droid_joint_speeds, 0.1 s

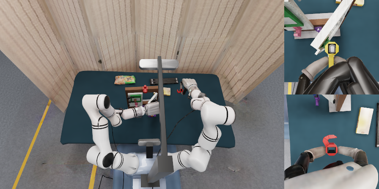R joints 139 -33 -61 -118 -10 18 5, 446 -239 330, 0 17 -99, 100 -2 0, 21, tips 14 95 117, 4 118 149, -8 78 94, -25 82 77, -43 76 77. L joints -110 -57 23 -122 -117 -61 239, 355 -39 276, 36 -4 -93, -3 -100 3, 7, tips 16 97 109, 43 106 137, 34 75 79, 51 74 70, 61 80 51. Camera -129 49 1255, 51 -2 -86, -2 -100 0

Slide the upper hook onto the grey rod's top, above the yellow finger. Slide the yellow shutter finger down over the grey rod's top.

[0.00, 0.00, 0.00, 0.00, 0.00, 0.00, 0.00, 1.00, 0.000, 0.000, 0.000, 0.000, 0.000, 0.000, 0.000, 0.000, 0.000, 0.000, 0.000, 0.000, 0.000, 0.000, 0.000, 0.05, -0.03, 0.01, 0.01, 0.02, -0.03, 0.02, 1.00, 0.000, 0.000, 0.000, 0.000, 0.000, 0.000, 0.000, 0.000, 0.000, 0.000, 0.000, 0.000, 0.000, 0.000, 0.000]
